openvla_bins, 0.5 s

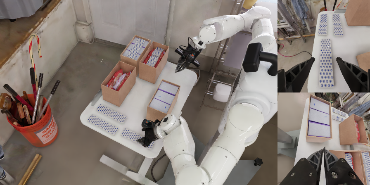R 203 -113 1331, -49 68 54, -84 -55 -6, 0. L 14 216 1245, -54 27 80, 44 -72 54, 65. Camera 1211, 0 -57 -82

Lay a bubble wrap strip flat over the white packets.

128 128 128 128 128 128 0 111 125 144 128 128 128 199
